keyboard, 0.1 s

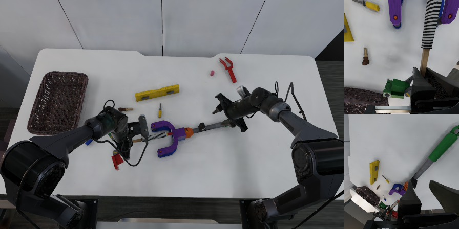R 207 787 347, -38 91 14, 62 37 -69, 47. L -152 817 247, 0 100 -1, 26 -1 -97, 20. Camera 903, 2 91 41, 100 -3 0

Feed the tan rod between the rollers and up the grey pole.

R> d8 f9 w3 k5 e4 j1 L> x20
